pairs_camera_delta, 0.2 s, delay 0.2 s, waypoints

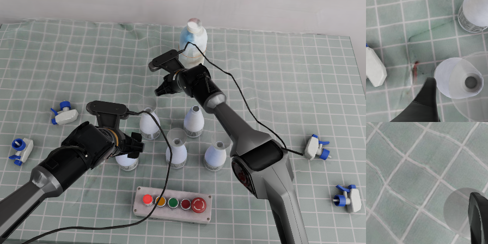R -38 -120 960, -32 -9 94, 86 -44 25, 8. L -148 43 750, 4 2 100, 99 16 -4, 67. Camera 861, 3 -44 -90

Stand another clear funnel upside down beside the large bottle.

R: position x=+0 y=+0 z=+1 rotation rx=+0.0 ry=+0.1 rz=+0.0 grip=-7 | L: position x=-1 y=-2 z=+6 rotation rx=-0.1 ry=-0.3 rz=-0.4 grip=-26
